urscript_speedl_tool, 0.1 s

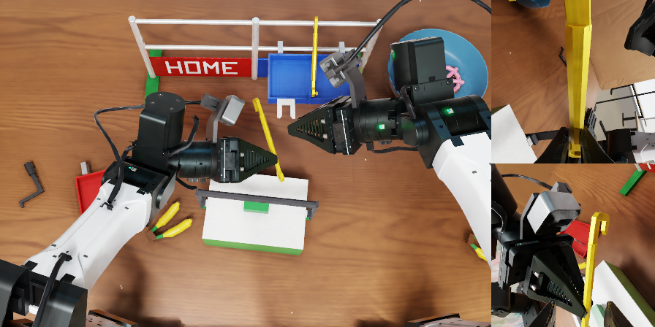R 78 648 286, -86 49 13, 47 67 58, 30. L 31 706 257, 96 27 9, 29 -88 -39, 7. Camera 901, -1 94 33, 100 1 0

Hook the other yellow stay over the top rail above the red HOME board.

speedl(in_tool([0.000, 0.000, 0.000, 0.00, 0.00, -0.03]), a=5) # right
rq_move(170) # right
speedl(in_tool([0.004, 0.009, 0.000, -0.04, 0.01, 0.02]), a=5) # left
rq_move(255) # left
